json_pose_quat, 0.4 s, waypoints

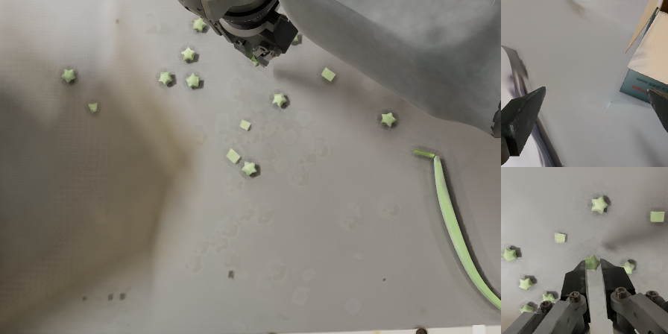R 446 -133 36, -1 -1 -100, -49 -87 1, 15. L 289 580 254, 71 -39 -59, -47 -88 1, 88. Camera 146 -197 857, 21 8 -97, 3 -100 -8
{"right": {"position": [0.446, -0.133, 0.036], "rotation": [0.004, 0.967, -0.255, -0.003], "gripper": 0.015}, "left": {"position": [0.289, 0.580, 0.254], "rotation": [0.116, 0.866, -0.214, 0.437], "gripper": 0.088}}

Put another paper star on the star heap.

{"right": {"position": [0.464, -0.091, 0.033], "rotation": [-0.001, 0.970, -0.241, -0.005], "gripper": 0.013}}
